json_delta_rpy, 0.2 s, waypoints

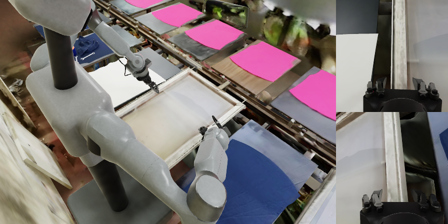R 483 -255 38, 42 47 -78, -3 -85 -53, 65. L 504 190 42, 42 -2 -91, -1 -100 1, 61. Camera -112 -634 997, 44 50 -75, 76 -66 1

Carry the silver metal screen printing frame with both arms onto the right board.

{"right": {"position": {"x": -15.5, "y": -19.6, "z": 36.5}, "rotation": {"roll": 0.0, "pitch": -4.6, "yaw": -2.9}}, "left": {"position": {"x": -15.7, "y": -0.3, "z": 42.4}, "rotation": {"roll": 0.0, "pitch": -0.1, "yaw": 0.0}}}
